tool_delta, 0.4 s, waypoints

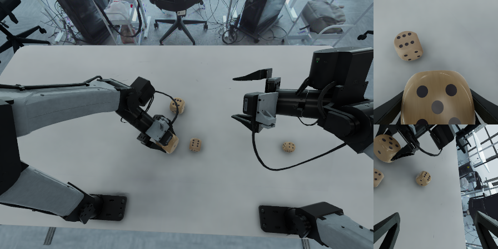R 125 345 222, -78 48 41, -5 -70 72, 97. L -79 505 154, 60 71 -36, -53 1 -85, 61. Camera 551, -3 92 40, 100 3 0

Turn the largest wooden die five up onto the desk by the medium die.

R499500501500500502501 L492504505497497499460
